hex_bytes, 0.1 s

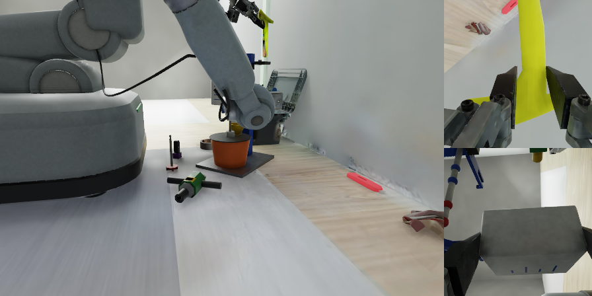R 26 66 878, -15 -3 99, 0 100 3, 83. L 141 -145 997, 59 72 -38, 56 -2 83, 25. Camera 331, 0 27 96, 100 0 0

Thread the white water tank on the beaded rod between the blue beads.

7FE8077F88008008009508207F97FE81880E832FF0
